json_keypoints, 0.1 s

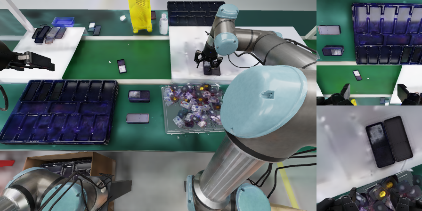R 639 -261 150, 0 0 -100, -41 -91 0, 66. L 374 370 436, 49 1 -87, -1 100 0, 88. Camera 77 2 762, 46 0 -89, 0 -100 0
{"right": {"points": [639.1, -261.2, 269.5, 656.7, -222.0, 149.5, 621.3, -300.3, 149.5]}, "left": {"points": [315.3, 368.9, 539.9, 373.9, 423.6, 435.6, 375.1, 316.0, 435.4]}}

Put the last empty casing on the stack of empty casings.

{"right": {"points": [669.5, -358.7, 247.9, 675.1, -316.1, 127.9, 663.5, -401.4, 127.9]}}
